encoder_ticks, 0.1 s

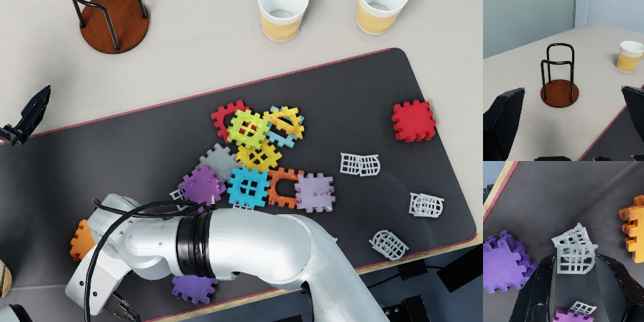R joints -97 1 90 32 11 34 73, 253 93 39, -2 0 -100, 74 67 -2, 30. L joints -63 37 7 54 -14 10 -58, 460 193 185, 77 -62 -15, -63 -78 0, 82. Camera 58 1 929, 32 -6 -95, -19 -98 0
943,2062,3072,2411,2172,2437,2879,30,1336,2469,2123,2657,1892,2165,1391,82

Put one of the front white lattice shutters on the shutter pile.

962,2075,3083,2423,2165,2440,2863,26,1336,2469,2123,2657,1892,2165,1391,82
